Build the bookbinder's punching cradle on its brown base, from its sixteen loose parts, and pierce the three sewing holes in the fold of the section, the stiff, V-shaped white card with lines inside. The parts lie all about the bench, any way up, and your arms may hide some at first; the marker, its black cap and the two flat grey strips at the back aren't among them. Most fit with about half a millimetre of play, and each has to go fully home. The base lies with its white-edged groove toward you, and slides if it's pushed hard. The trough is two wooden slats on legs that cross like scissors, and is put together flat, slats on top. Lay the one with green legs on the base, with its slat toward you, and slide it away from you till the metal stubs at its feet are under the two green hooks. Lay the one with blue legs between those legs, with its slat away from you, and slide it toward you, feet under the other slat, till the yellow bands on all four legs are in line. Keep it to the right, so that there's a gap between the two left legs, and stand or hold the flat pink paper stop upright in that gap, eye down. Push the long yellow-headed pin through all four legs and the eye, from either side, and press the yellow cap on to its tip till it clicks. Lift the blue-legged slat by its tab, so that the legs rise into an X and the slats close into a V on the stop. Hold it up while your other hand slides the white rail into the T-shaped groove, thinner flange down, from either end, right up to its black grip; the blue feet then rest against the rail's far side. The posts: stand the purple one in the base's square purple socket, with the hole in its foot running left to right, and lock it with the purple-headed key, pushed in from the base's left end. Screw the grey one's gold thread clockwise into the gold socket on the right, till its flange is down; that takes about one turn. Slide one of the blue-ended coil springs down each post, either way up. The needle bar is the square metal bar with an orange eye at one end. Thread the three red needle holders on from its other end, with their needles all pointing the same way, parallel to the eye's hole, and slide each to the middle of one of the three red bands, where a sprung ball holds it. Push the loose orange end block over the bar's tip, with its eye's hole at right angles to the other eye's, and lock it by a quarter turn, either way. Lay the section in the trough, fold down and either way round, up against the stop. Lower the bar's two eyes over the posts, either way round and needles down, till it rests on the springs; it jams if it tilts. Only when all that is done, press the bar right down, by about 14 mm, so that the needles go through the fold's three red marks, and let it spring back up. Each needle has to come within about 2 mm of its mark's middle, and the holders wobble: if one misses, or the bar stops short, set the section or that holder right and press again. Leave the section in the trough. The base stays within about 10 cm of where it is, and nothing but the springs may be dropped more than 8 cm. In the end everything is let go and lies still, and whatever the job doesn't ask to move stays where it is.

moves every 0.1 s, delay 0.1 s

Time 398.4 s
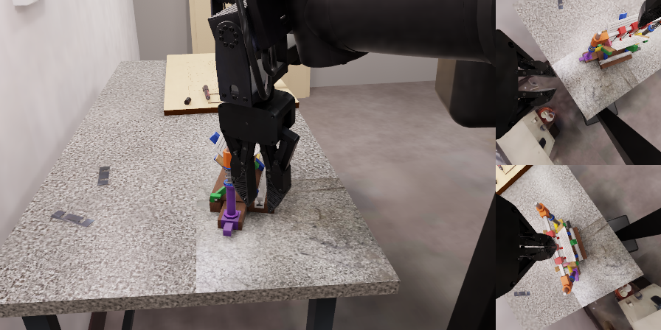C529 R497583445501600501452501412000e536483512 L504584370506599511588500452029e554502299

R498486499
R498493499
R499497500
R499497500
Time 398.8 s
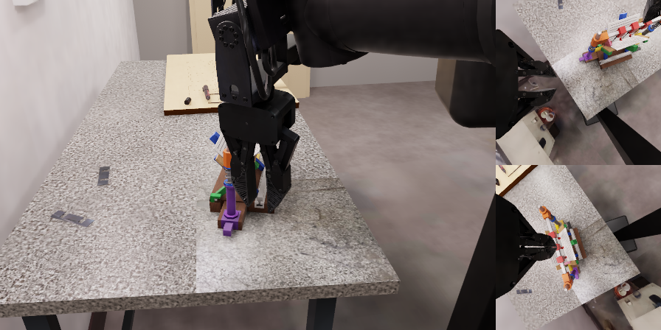C529 R497579445501600500452501412000e537481512 L504584370506599511588500452029e554502299

R499497500
R499497500
R499498500
R499498500
R499498500
R499498500
R499498500
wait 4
R499490505500500500540
R498480510500500500540
R496474512500500501533
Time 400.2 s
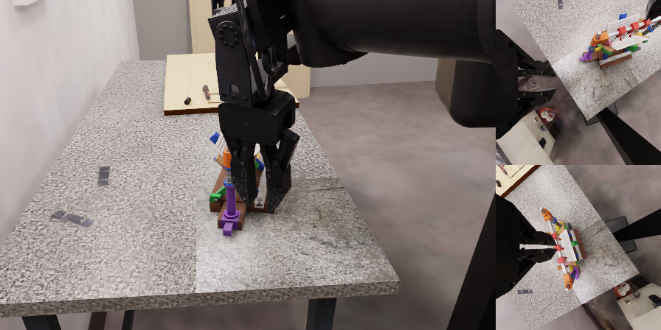C529 R497576446501600500452501412016e538480513 L504584370506599511588500452029e554502299

R496474511500500501514
R496475511
R496475511
R497485507e505499508
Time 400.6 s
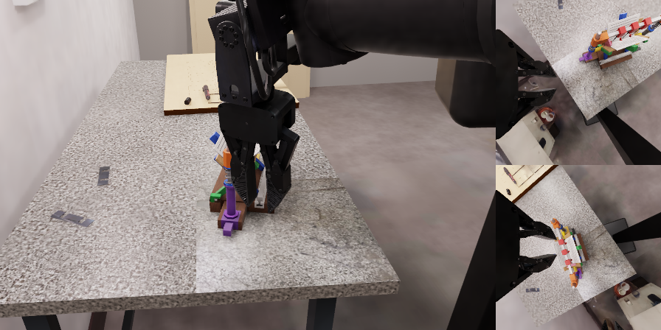C529 R496566451501600501452501412039e541476517 L504584370506599511588500452029e554502299

R498495502e502503505
hold
hold
hold
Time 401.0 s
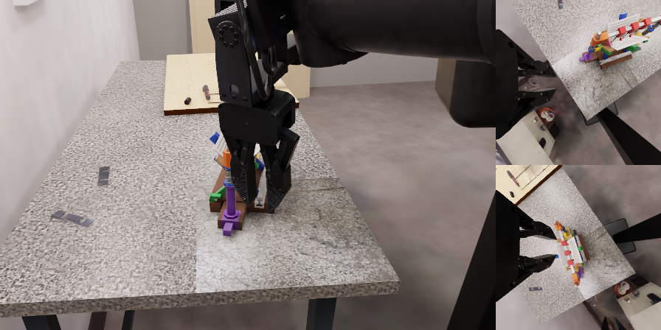C529 R495563452500600500452500412039e542475519 L504584370506599511588500452029e554502299

hold
hold
hold
hold
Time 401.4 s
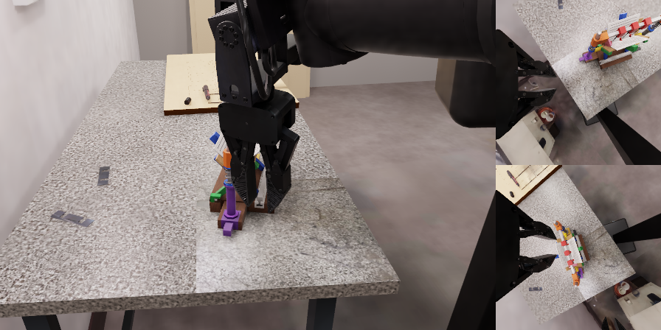C529 R495564452500600500452500412039e542475519 L504584370506599511588500452029e554502299

hold
hold
hold
hold
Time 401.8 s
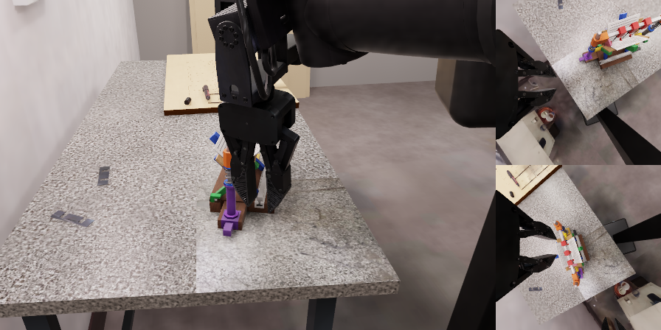C529 R495564452500600500452500412039e542475519 L504584370506599511588500452029e554502299

hold
hold
hold
hold
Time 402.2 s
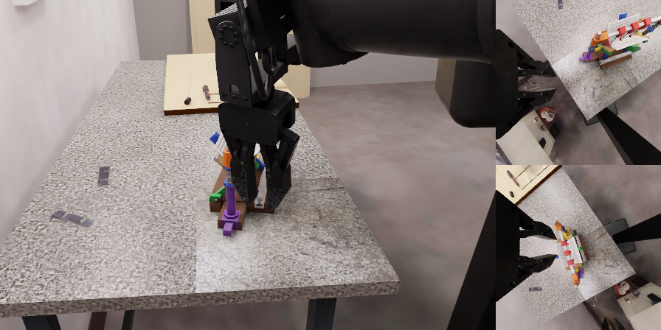C529 R495564452500600500452500412039e542475519 L504584370506599511588500452029e554502299

done
